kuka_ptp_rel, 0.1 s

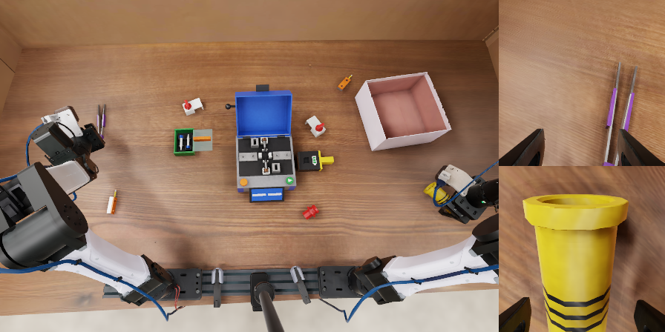R joints -55 112 71 -50 -1 -98, 193 -530 23, 1 2 -100, 67 -74 0, 69. L joints 34 112 50 26 9 6, 413 498 52, 75 32 -57, 40 -92 1, 49. Camera 63 31 787, 31 -1 -95, -1 -100 0

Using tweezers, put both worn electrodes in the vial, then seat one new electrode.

R: GRIP(69.7)
L: PTP_REL {A1 -0.80, A2 0.86, A3 0.85, A4 0.07, A5 -0.73, A6 -0.77}
L: GRIP(49.0)
